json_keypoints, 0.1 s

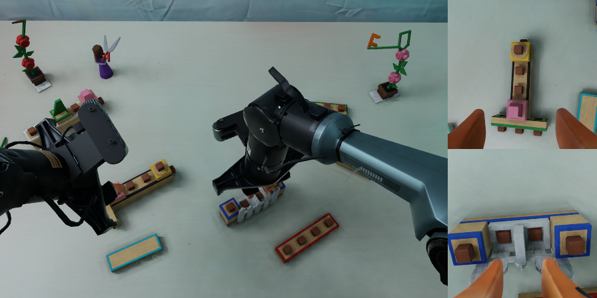R 251 -81 93, -2 -1 -100, 40 -92 0, 30. L 227 152 201, 42 -26 -87, -81 -53 -24, 53. Camera -11 -3 706, 48 -3 -88, -2 -100 2
{"right": {"points": [253.4, -80.6, 212.7, 241.2, -58.2, 92.8, 261.3, -104.4, 92.7]}, "left": {"points": [176.1, 182.7, 305.3, 197.1, 132.4, 192.3, 256.5, 171.5, 209.7]}}

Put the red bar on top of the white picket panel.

{"right": {"points": [245.1, -96.4, 228.9, 239.2, -70.9, 109.0, 248.9, -121.2, 108.8]}, "left": {"points": [176.3, 182.8, 305.4, 197.0, 132.3, 192.4, 256.6, 171.6, 209.6]}}
